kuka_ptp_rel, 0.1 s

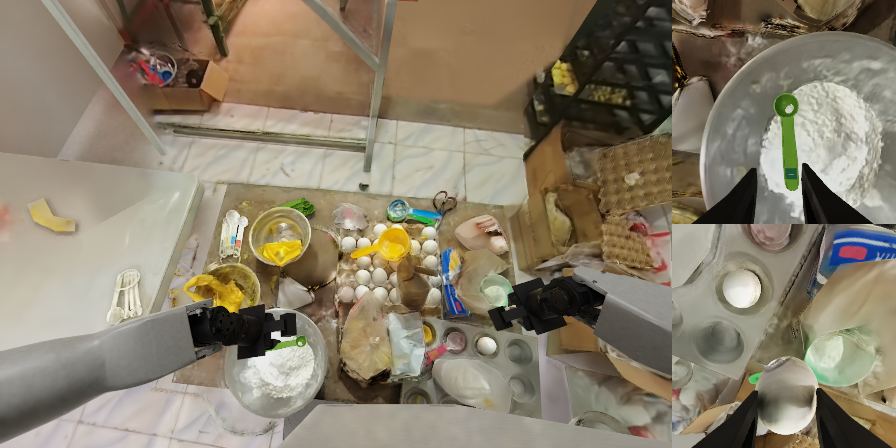R joints -3 -72 50 113 27 -23 54, 308 -349 180, 2 1 -100, 96 29 2, 35. L joints 22 69 -81 -114 15 27 21, 263 206 155, 4 -40 -91, -99 -10 0, 28. Torso joints -186. Base. Head 0 64. Camera 161 62 952, 43 0 -90, 0 -100 0

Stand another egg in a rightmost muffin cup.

R: PTP_REL {A1 1.60, A2 -1.31, A3 -0.16, A4 0.32, A5 -2.00, A6 -0.26, A7 -3.59}
R: GRIP(31.2)
L: GRIP(28.2)
